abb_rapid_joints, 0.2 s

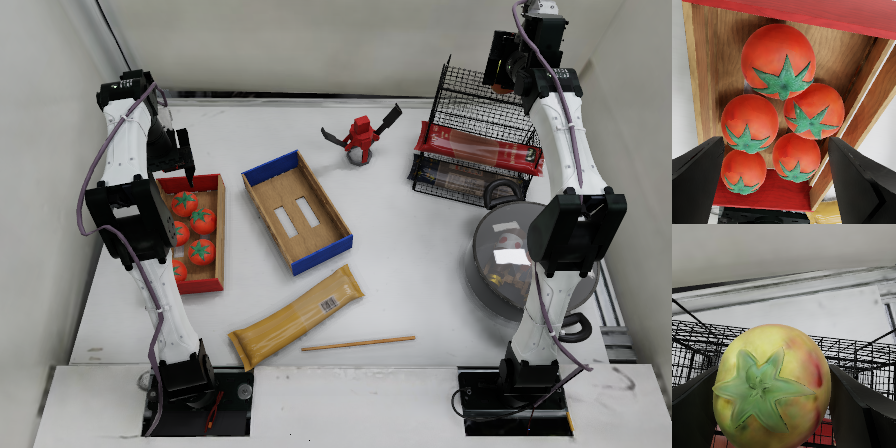R joints 0 121 126 -33 8 5, 594 -321 272, 87 -14 -48, -16 -99 0, 65. L joints 13 129 127 -83 0 -4, 412 396 120, 9 2 -100, 28 -96 1, 69. Camera -155 46 951, 49 -1 -87, 0 -100 1
T_ROB_R: MoveAbsJ [0.5,120.9,125.9,-33.2,7.9,4.9], vmax, fine, tool0;
T_ROB_R: g_MoveTo 64.5;
T_ROB_L: MoveAbsJ [12.8,128.7,127.4,-82.7,-0.3,-3.8], vmax, fine, tool0;
T_ROB_L: g_MoveTo 68.6;

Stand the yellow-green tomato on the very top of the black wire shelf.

T_ROB_R: MoveAbsJ [0.5,121.0,126.1,-33.8,7.8,5.0], vmax, fine, tool0;
T_ROB_R: g_MoveTo 87.6;
T_ROB_L: g_MoveTo 67.8;
